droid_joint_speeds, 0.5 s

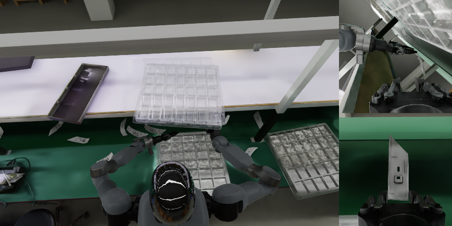R joints -32 35 -31 89 78 -13 29, 640 -336 87, 81 -1 -58, -2 -100 -1, 42. L joints 23 -57 52 -61 80 -1 -46, 558 -67 146, 30 -96 0, 64 20 -75, 29. Camera -137 3 1429, 56 -2 -83, -6 -100 -2

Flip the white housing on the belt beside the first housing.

[-0.34, -0.11, -0.19, 0.47, -0.50, 0.53, 0.08, 0.74, 0.00, 0.00, 0.00, 0.00, 0.00, 0.00, 0.00, 0.70]
